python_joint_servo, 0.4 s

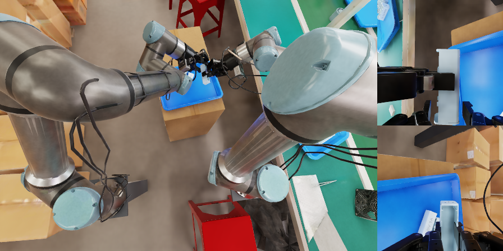R joints 67 -74 117 -110 -48 -32, 504 -176 89, -1 73 -68, 0 68 73, 23. L joints 50 -53 100 -170 -123 -50, 548 -171 89, 0 -71 -71, 0 71 -71, 50. Camera 68 -3 764, 27 -9 -96, -11 -99 6
right.servo_j([1.176, -1.290, 2.047, -1.926, -0.837, -0.558])
right.gripper.move(0.023)
left.servo_j([0.871, -0.930, 1.752, -2.968, -2.147, -0.869])
left.gripper.move(0.050)

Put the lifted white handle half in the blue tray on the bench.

right.servo_j([1.105, -1.300, 2.015, -1.832, -0.871, -0.628])
right.gripper.move(0.000)
left.servo_j([0.884, -1.003, 1.720, -2.743, -2.063, -0.728])
left.gripper.move(0.041)
